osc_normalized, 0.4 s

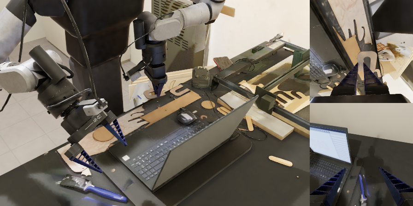R 435 -319 206, 77 22 -60, 26 -97 -2, 103. L 199 76 84, 0 1 -100, -94 35 0, 18. Camera 922 -651 809, -57 56 -60, 70 71 0

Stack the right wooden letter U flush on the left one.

[0.000, 0.000, 0.000, 0.000, 0.000, 0.000, -1.00, 0.059, 0.677, -0.005, -0.006, 0.002, 0.234, 1.00]
